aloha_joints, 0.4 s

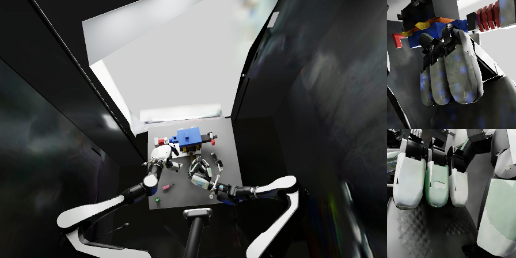R joints -51 -74 54 -4 46 -161, 419 -11 72, 66 12 -74, 0 -99 -16, 16, tips 47 88 68, 52 49 74, 23 78 2, 36 76 -13, 48 75 -28. L joints 18 -52 35 86 48 -69, 411 88 145, 19 -86 -47, 96 25 -7, 40, tips 29 -109 66, 35 -47 72, 9 -85 -1, 27 -83 -16, 40 -82 -29. Camera 74 8 1189, 43 0 -90, -4 -100 -2
[0.321, -0.907, 0.603, 1.495, 0.832, -1.205, 0.41, 0.029, -0.109, 0.066, 0.035, -0.047, 0.072, 0.009, -0.085, -0.001, 0.027, -0.083, -0.016, 0.040, -0.082, -0.029, -0.887, -1.296, 0.939, -0.069, 0.805, -2.808, 0.17, 0.047, 0.088, 0.068, 0.052, 0.049, 0.074, 0.023, 0.078, 0.002, 0.036, 0.076, -0.013, 0.048, 0.075, -0.028]

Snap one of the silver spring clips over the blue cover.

[0.321, -0.907, 0.603, 1.495, 0.832, -1.205, 0.47, 0.029, -0.109, 0.066, 0.035, -0.048, 0.072, 0.009, -0.085, -0.001, 0.027, -0.083, -0.016, 0.040, -0.082, -0.029, -0.933, -1.358, 1.033, -0.128, 0.825, -2.887, 0.00, 0.047, 0.089, 0.068, 0.052, 0.049, 0.075, 0.023, 0.078, 0.002, 0.036, 0.076, -0.013, 0.048, 0.075, -0.028]
